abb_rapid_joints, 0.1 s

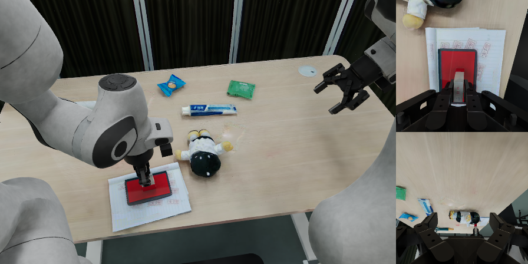R joints -6 23 -25 -115 43 98 -17, 479 -367 162, -9 70 -71, -99 -14 0, 85. L joints -64 -8 55 -170 22 164 3, 307 158 71, 0 -2 -100, -98 -20 0, 15. Camera -138 40 740, 67 -4 -74, -7 -100 -1
T_ROB_R: MoveAbsJ [-6.3,23.3,-25.2,-115.2,42.9,98.2,-16.6], vmax, fine, tool0;
T_ROB_R: g_MoveTo 84.8;
T_ROB_L: MoveAbsJ [-64.2,-8.4,54.6,-169.9,21.9,164.2,2.8], vmax, fine, tool0;
T_ROB_L: g_MoveTo 14.6;

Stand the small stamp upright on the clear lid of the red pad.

T_ROB_R: g_MoveTo 85.0;
T_ROB_L: MoveAbsJ [-64.5,-7.9,54.8,-169.2,21.2,163.6,3.4], vmax, fine, tool0;
T_ROB_L: g_MoveTo 0.0;
